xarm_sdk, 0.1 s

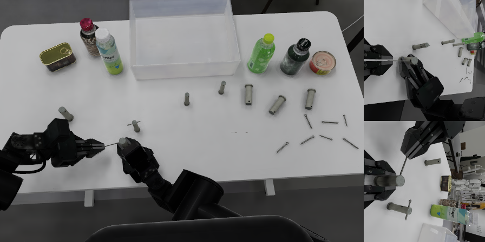R 398 175 27, 70 58 -42, 64 -77 0, 19. L 379 244 58, 22 -73 -65, -96 -29 -1, 3. Camera 143 11 846, 38 0 -93, 1 -100 0
right.set_servo_cartesian([397.6, 175.0, 27.2, 179.4, -65.4, 40.3])
right.set_gripper_position(155)
left.set_servo_cartesian([379.5, 243.9, 58.2, -179.4, -49.6, -73.6])
left.set_gripper_position(26)

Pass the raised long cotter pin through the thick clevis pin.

right.set_servo_cartesian([395.9, 175.1, 25.3, 179.6, -65.1, 40.3])
right.set_gripper_position(0)
left.set_servo_cartesian([379.1, 242.9, 61.0, -179.5, -50.0, -73.6])
left.set_gripper_position(0)
